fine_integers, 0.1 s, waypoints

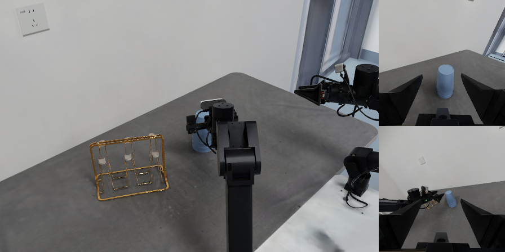R 218 -232 315, 92 39 -10, 34 -88 -34, 90. L 461 -70 186, 84 -48 -25, -49 -87 1, 90. Camera -265 710 859, 60 -58 -56, -70 -71 -1
21799,-23204,31468,-20209,-585,-17063,9040,46098,-7046,18600,21826,-5631,16935,9040

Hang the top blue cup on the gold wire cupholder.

21799,-23207,31469,-20209,-584,-17064,9040,46613,-7891,17822,21978,-5562,16882,9040
